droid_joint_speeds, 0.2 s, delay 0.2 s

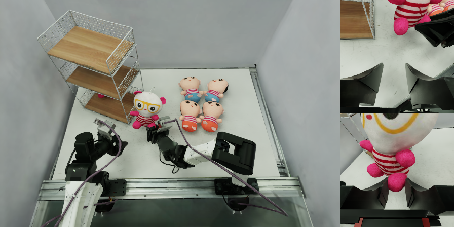R joints 70 104 43 52 43 22, 256 86 139, 89 44 -10, 40 -88 -26, 34. L joints -2 19 22 -34 29 4, 183 224 150, 74 -50 -44, -47 -86 18, 54. Camera -156 7 968, 51 -1 -86, -1 -100 0

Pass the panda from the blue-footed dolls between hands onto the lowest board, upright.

[0.06, 0.03, -0.02, 0.02, 0.01, 0.01, 1.00, -0.08, 0.03, -0.02, 0.05, -0.01, -0.01, 0.37]
